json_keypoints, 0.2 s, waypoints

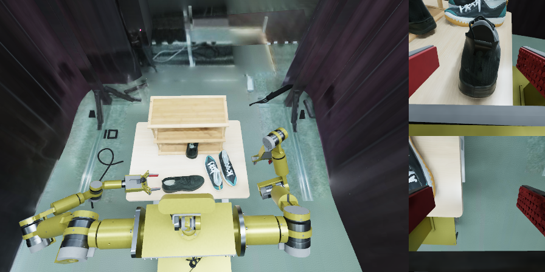R 406 -419 200, -2 2 -100, 3 -100 -2, 83. L 327 208 119, 17 -89 -42, -97 -23 8, 81. Camera -83 -35 1424, 49 -3 -87, -3 -100 2
{"right": {"points": [408.2, -421.8, 319.8, 404.0, -367.7, 201.1, 407.3, -470.6, 198.7]}, "left": {"points": [306.1, 315.4, 168.8, 277.7, 196.9, 122.8, 375.8, 219.8, 114.4]}}

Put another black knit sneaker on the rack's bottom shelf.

{"left": {"points": [306.7, 325.9, 146.8, 273.5, 211.7, 92.8, 374.8, 230.2, 89.9]}}
